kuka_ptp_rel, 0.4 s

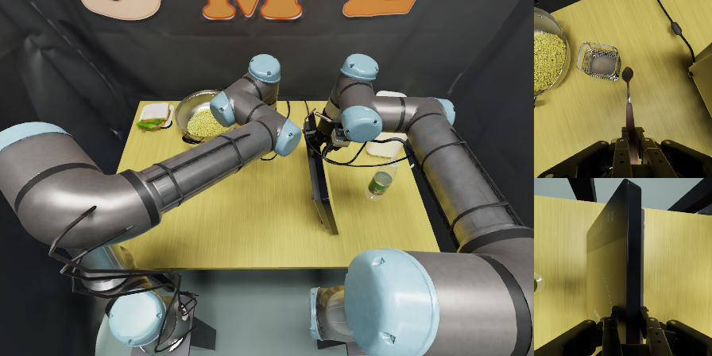R joints 87 -96 107 -101 -82 -4, 448 -158 260, 0 15 -99, -3 99 15, 30. L joints 46 -78 95 -109 -84 -203, 529 20 227, 12 4 -99, -35 -93 -8, 13. Camera -91 11 956, 54 -1 -84, -1 -100 1

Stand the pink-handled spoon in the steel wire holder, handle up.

R: GRIP(0.1)
L: PTP_REL {A1 5.67, A2 22.48, A3 -39.47, A4 37.03, A5 -1.03, A6 12.70}
L: GRIP(0.0)
